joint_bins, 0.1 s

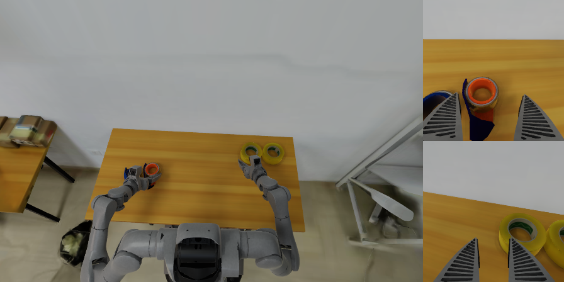R joints -85 -25 16 -145 47 -79 -10, 507 -231 120, 74 21 -64, 25 -97 -3, 55. L joints 100 33 -37 -147 -70 79 14, 424 302 113, 67 -19 -72, -20 -98 6, 112. Camera -127 -32 1378, 52 0 -86, 1 -100 1

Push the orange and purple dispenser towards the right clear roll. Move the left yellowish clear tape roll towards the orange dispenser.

137 123 121 138 132 128 127 117 123 137 132 135 128 129 125 238
